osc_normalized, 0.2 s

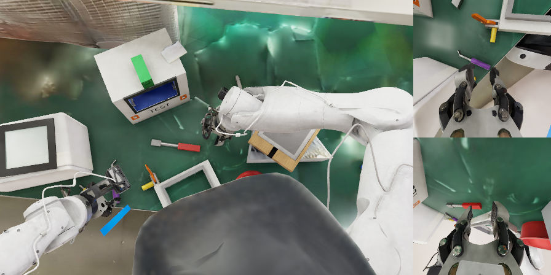R 378 -97 54, 5 31 -95, -68 -68 -26, 42. L 299 242 122, 19 -33 -92, -97 -23 -12, 32. Camera 179 -8 1038, 19 -7 -98, -34 -94 0

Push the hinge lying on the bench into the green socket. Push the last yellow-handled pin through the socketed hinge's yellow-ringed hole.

[0.084, -0.145, -0.018, -0.053, -0.042, 0.157, 0.30, -0.003, 0.048, -0.017, -0.033, 0.001, 0.175, 0.47]
